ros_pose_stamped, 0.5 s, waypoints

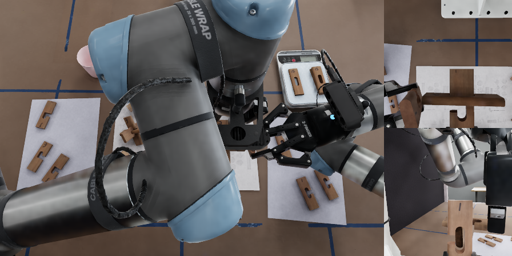R 338 -151 270, -28 95 -16, 96 28 -4, 28. L 376 -86 300, -3 -1 -100, 0 100 -1, 28. Camera 182 -25 809, 34 -1 -94, 0 -100 1
right_pose: {position: {x: 0.3381, y: -0.1515, z: 0.2696}, orientation: {x: -0.469, y: -0.600, z: -0.376, w: 0.528}}
right_gripper: {position: 0.0280}
left_pose: {position: {x: 0.3756, y: -0.0856, z: 0.2997}, orientation: {x: -0.001, y: -1.000, z: 0.003, w: 0.014}}
left_gripper: {position: 0.0280}

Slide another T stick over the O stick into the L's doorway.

right_pose: {position: {x: 0.3353, y: -0.1467, z: 0.2652}, orientation: {x: -0.468, y: -0.599, z: -0.373, w: 0.532}}
right_gripper: {position: 0.0004}
left_pose: {position: {x: 0.3756, y: -0.0851, z: 0.2992}, orientation: {x: -0.001, y: -1.000, z: 0.003, w: 0.013}}
left_gripper: {position: 0.0004}
